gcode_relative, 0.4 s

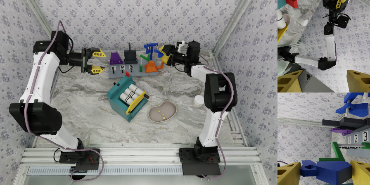R 522 -130 212, 48 87 -14, 7 -20 -98, 59. L 336 156 353, 13 -94 -31, 56 -19 81, 49. Camera -112 -3 855, 50 1 -86, 0 -100 -1

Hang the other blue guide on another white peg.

T1 G91 G1 X27.4 Y1.9 Z-32.5 A-0.4 B7.3 C2.0 S17.1
T2 G91 G1 X0.0 Y0.0 Z0.0 A0.0 B0.0 C0.0 S49.9
